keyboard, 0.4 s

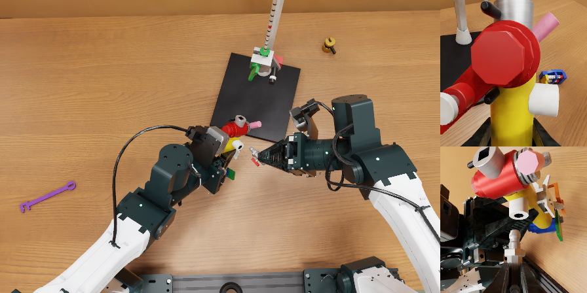R 88 695 213, -87 48 11, 48 87 5, 10. L 16 749 246, 65 45 62, 74 -18 -65, 28. Camera 928, 0 95 32, 100 0 0

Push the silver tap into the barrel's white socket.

R> s1 x10 L> x28
